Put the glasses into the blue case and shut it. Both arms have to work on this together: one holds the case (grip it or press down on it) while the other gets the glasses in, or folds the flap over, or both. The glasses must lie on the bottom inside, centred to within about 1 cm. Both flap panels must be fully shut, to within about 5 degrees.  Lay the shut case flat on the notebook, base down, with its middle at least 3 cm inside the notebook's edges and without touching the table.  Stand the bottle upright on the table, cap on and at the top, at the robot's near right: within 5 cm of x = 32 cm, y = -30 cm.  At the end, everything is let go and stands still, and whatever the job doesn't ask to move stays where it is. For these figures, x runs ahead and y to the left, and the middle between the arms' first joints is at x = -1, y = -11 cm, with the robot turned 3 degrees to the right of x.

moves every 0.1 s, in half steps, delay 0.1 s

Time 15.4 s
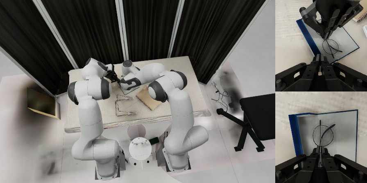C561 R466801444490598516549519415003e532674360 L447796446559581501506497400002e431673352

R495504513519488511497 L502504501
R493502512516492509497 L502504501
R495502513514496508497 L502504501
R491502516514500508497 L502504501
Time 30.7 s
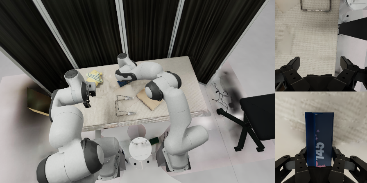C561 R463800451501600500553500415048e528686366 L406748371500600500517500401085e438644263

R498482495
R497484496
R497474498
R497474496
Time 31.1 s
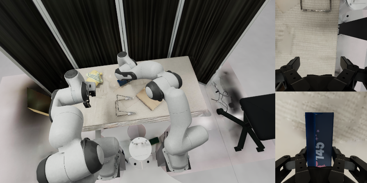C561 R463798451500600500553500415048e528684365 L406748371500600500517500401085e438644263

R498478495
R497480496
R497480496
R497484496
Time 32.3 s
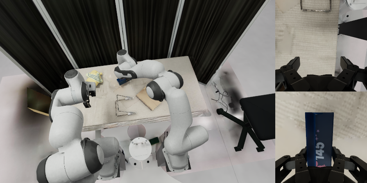C561 R463794450500600499554499416048e530680364 L406748371500600500517500401085e438644263

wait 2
R519488486500484500490
R537478470500470500490
R548476463502466501490
R542486466502466501490
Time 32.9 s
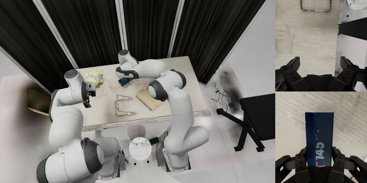C561 R470789444500600500570500429048e534674361 L406748371500600500517500401085e438644263

R536500468500466500490
R537500470500464500490
R539496471502464501490
R538496469502466501490
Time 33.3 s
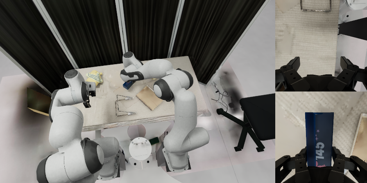C561 R478789438500600500587500450048e540667357 L406748371500600500517500401085e438644263

R536500468500466500490
R535500469500466500490
R536500472500466500490
R537500470502464501490
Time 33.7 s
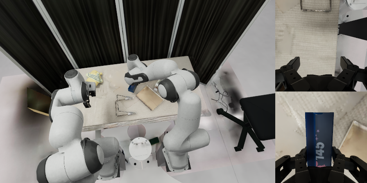C561 R485789432500600499597500475048e545662353 L406748371500600500517500401085e438644263

R535500469502464501490
R537498470500466500490
R536498472500466500490
R535498474502466501490
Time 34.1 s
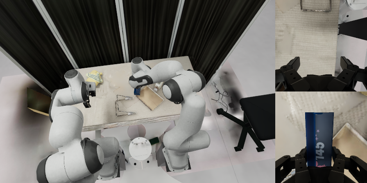C561 R492789426500600499600500498048e549658350 L406748371500600500517500401085e438644263

R535502469502466501490
R538502469500464500490
R536500472500464500490
R536500472500466500490
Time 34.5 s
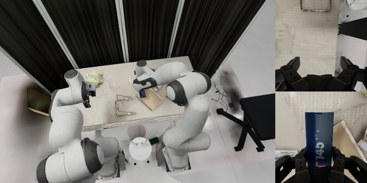C561 R500789420500600499597500524048e553654345 L406748371500600500517500401085e438644263

R535502469502466501490
R535502469502466501490
R537504470500466500490
R534504471500466500490
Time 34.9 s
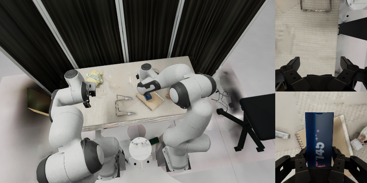C561 R508790413501600500586499552048e556651340 L406748371500600500517500401085e438644263

R533512470499466502490
R532516472501468503490
R520514484501480503490
R510518494502490501490
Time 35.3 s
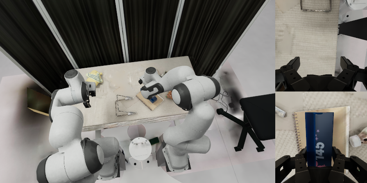C561 R514793408500600500574501567048e557650339 L406748371500600500517500401085e438644263

R501522498
R503528499500496500490
R503524499
R503516502501496498490
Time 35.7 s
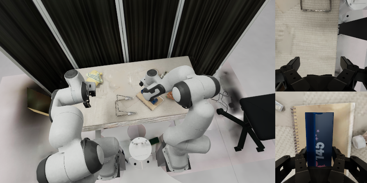C561 R515798407500600499573501569048e558651341 L406748371500600500517500401085e438644263

R499512502
R499512502
R498512503
R498512503
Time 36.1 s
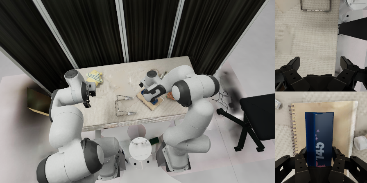C561 R515800407500600500572500570048e558652343 L406748371500600500517500401085e438644263

R496512503
R499508502
R501504503
hold
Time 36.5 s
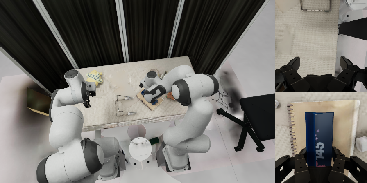C561 R515801407500600500572500570048e558653344 L406748371500600500517500401085e438644263

hold
hold
hold
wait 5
R499500502500500500532
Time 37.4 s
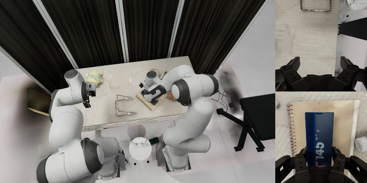C561 R515801407501600500572500570048e558653345 L406748371500600500517500401085e438644263

R499500502500500500532
R499502502500500500532
R499500497500500500525
R499498497500500500516
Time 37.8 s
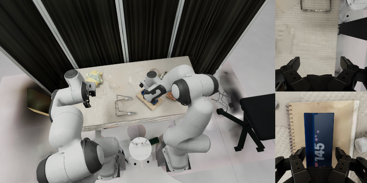C561 R515802408500600500572500570072e558653345 L406748371500600500517500401085e438644263

R499498497500500500508
hold
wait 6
R502476501
R502454501
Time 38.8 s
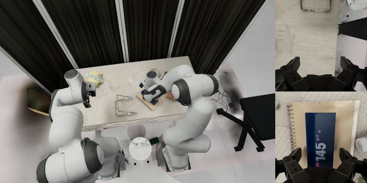C561 R515799408500600500572500570080e558651341 L406748371500600500517500401085e438644263

R502440501
R497446496
R503430504499506502500
R513406514502510501500
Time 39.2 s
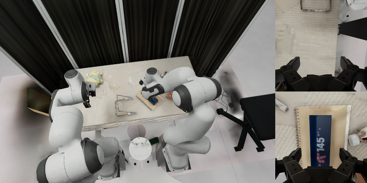C561 R515788408500600500573500568080e556647331 L406748371500600500517500401085e438644263

R517402519504518500500
R512418516504526500500
R512452516505530503500
R514468519506532501500
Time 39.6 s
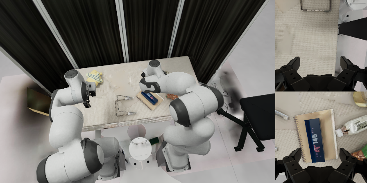C561 R518770412500600504584498554080e552642318 L406748371500600500517500401085e438644263

R512484516506534501500
R510488515509534500500
R512492516509532500500
R513494514507532499500
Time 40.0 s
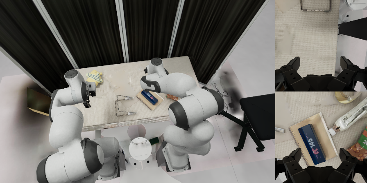C561 R521767415501600510596497527080e551642315 L406748371500600500517500401085e438644263

R512498516507534499494
R511498517509532500494
R509502517509532500500
R509504517509534500500
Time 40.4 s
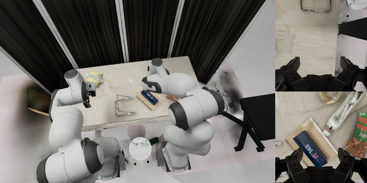C561 R523766418503599515600496502074e551642315 L406748371500600500517500401085e438644263

R511504517507534499500
R511506517507532499500
R512508520509532500500
R511510522509532500500
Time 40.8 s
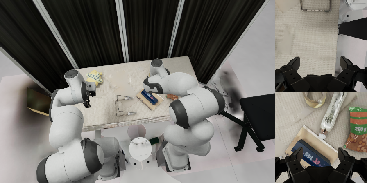C561 R526767421507598518598497479074e552642317 L406748371500600500517500401085e438644263

R512518523507532499500
R515522527507534499500
R513528526507524499500
R513528521504512500500
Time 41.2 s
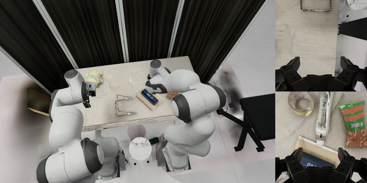C561 R529772425512597521591498458074e556644323 L406748371500600500517500401085e438644263

R509524517503510502500
R506518515503508499500
R505516512503506499500
R503514511
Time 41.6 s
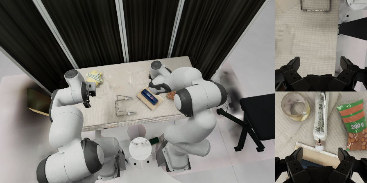C561 R531776427513597521588499452074e559646329 L406748371500600500517500401085e438644263

R506512510502504501500
R503512511502506501500
R502514508503506499500
R501510510
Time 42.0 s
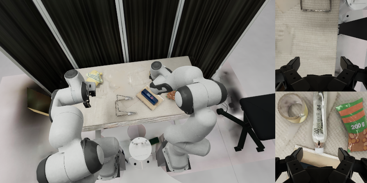C561 R532779429513597522586500449074e560647332 L406748371500600500517500401085e438644263

R502506505
R498500503
hold
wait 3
R511516525
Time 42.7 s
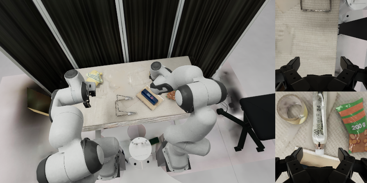C561 R532779430514597522586500449074e562649336 L406748371500600500517500401085e438644263

R525532546
R529542555
R525540553
R520534550
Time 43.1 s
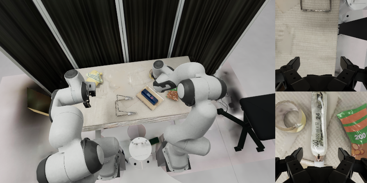C561 R537786439513597522586500449074e565653343 L406748371500600500517500401085e438644263

R520532546
R520544538
R516548534
R508548523
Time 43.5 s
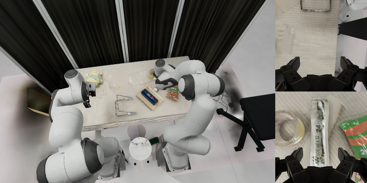C561 R542794446514597522586499449074e568660352 L406748371500600500517500401085e438644263

R505544516
R502538508
R501540507
R502524505500498500460
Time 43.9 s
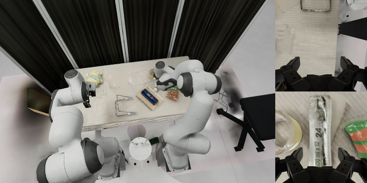C561 R542804448513597522586499449072e569665358 L406748371500600500517500401085e438644263

R502506505502500501460
R501494503502500501460
R500498500500500500460
R499502497500500500460
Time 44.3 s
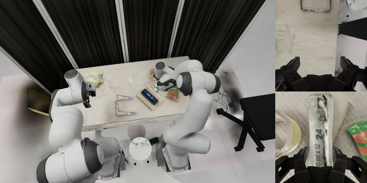C561 R542804449513597523586500449045e569666359 L406748371500600500517500401085e438644263

R500502500500500500460
R501502498500500500460
R501502498500500500460
R501502498500500500460
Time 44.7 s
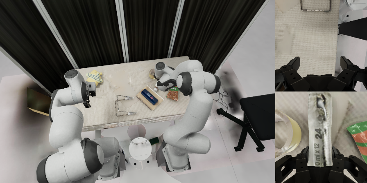C561 R542804449513597523586500449044e569666359 L406748371500600500517500401085e438644263

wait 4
R500476500
R500452500
R500432500
R498430499
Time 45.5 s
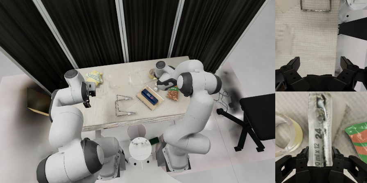C561 R543795449514596523586500449044e568662355 L406748371500600500517500401085e438644263

R497462496
R498488499
hold
R498498503
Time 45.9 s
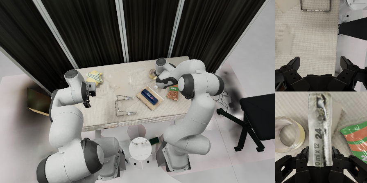C561 R543793448513597522586500449044e568659352 L406748371500600500517500401085e438644263

R499492506
R498494503
R499496502
hold
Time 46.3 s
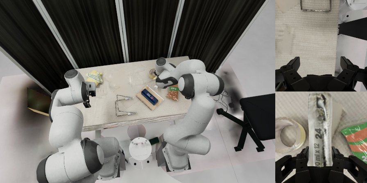C561 R542792449513596523586500449044e568660352 L406748371500600500517500401085e438644263

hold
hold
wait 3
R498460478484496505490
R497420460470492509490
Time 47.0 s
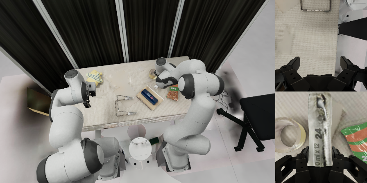C561 R542791448512597519587499450044e568657349 L406748371500600500517500401085e438644263

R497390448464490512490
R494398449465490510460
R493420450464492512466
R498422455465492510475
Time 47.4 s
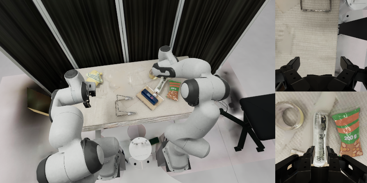C561 R541769437504600493590493457018e568651340 L406748371500600500517500401085e438644263

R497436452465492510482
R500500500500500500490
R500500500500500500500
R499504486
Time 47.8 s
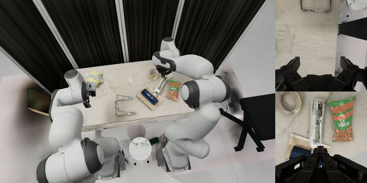C561 R541764433502599484592492461001e568650338 L406748371500600500517500401085e438644263

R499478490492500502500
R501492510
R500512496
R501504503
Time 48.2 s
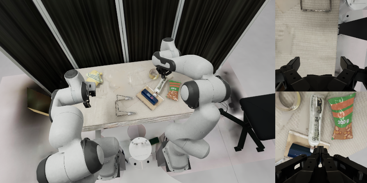C561 R541761431501598480592492462001e568650338 L406748371500600500517500401085e438644263

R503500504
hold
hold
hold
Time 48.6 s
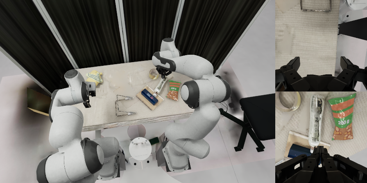C561 R541761431501598480592491461001e568650338 L406748371500600500517500401085e438644263

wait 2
R499524506509502496540
R500550512519504495540
R500566509524504495540
R502562508521506496540
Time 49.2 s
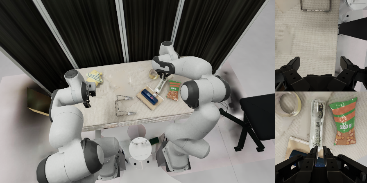C561 R541770433503600491591493458021e567650338 L406748371500600500517500401085e438644263

R505554512522506494540
R500558512522506494540
R500560512522506494537
R502560513521506496528
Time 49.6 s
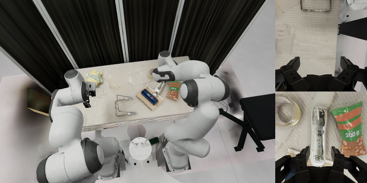C561 R541783436508599508588497453058e568652342 L406748371500600500517500401085e438644263

R504554514518504496520
R502552508515502497512
R501546507511502497500
R500542504505502498500
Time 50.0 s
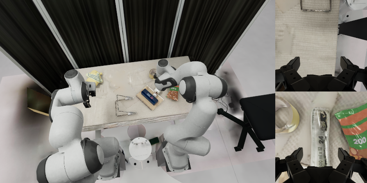C561 R541793437510598516587500451074e568656347 L406748371500600500517500401085e438644263

R503540504
R504536505
R501538503
R499538502
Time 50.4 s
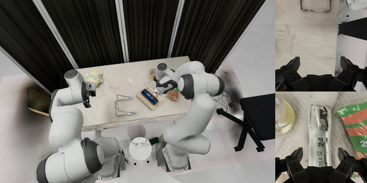C561 R542801437510598516587500451074e568659352 L406748371500600500517500401085e438644263

R500522504501500498460
R502504505501500498460
R501494503501500498460
R501496498500500500460
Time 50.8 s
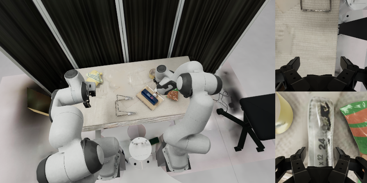C561 R541804438510598517587499451053e567662355 L406748371500600500517500401085e438644263

R501500498500500500460
R503498499500500500460
R500498500500500500460
R500498500500500500460
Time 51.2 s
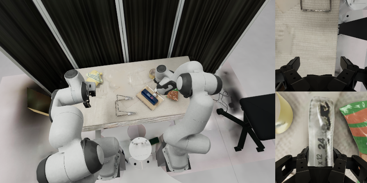C561 R541804437510598517587499451042e567661355 L406748371500600500517500401085e438644263

R500500500500500500460
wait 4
R503474504
R505450507
R508434507
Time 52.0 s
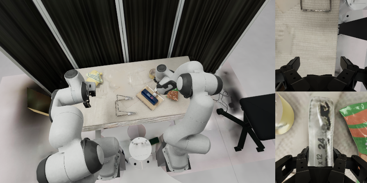C561 R542797439511598518587499451042e567659351 L406748371500600500517500401085e438644263

R503440502
R500470500
R500492500
R501508498
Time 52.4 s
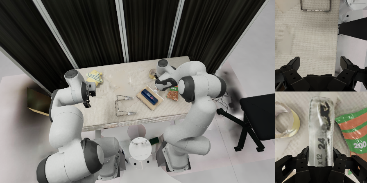C561 R542791439511598517587499451042e567655347 L406748371500600500517500401085e438644263

R500504500
hold
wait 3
R498478483486496504490
R497456464472494509490
